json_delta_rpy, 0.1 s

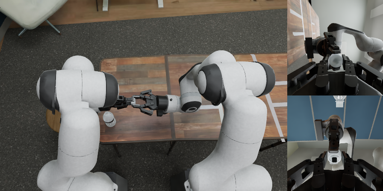R 379 58 264, 0 97 25, -100 0 0, 35. L 380 80 265, 1 -100 9, 0 9 100, 29. Camera -25 19 1199, 42 0 -91, -4 -100 -1

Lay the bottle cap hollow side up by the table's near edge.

{"right": {"grip": 0.00}, "left": {"grip": 0.00}}
